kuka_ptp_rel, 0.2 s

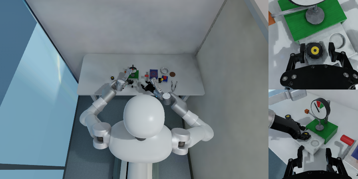R joints 36 47 -54 -113 59 26 -9, 495 -22 158, 67 66 -34, 70 -72 0, 45. L joints -43 32 50 -89 -71 50 28, 586 118 52, 65 -25 -71, -35 -94 0, 42. Camera -165 26 1303, 46 3 -89, 7 -100 0

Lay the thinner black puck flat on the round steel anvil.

R: GRIP(46.0)
L: PTP_REL {A1 -1.74, A2 4.93, A3 0.78, A4 0.85, A5 2.35, A6 -0.44, A7 -9.13}
L: GRIP(49.8)
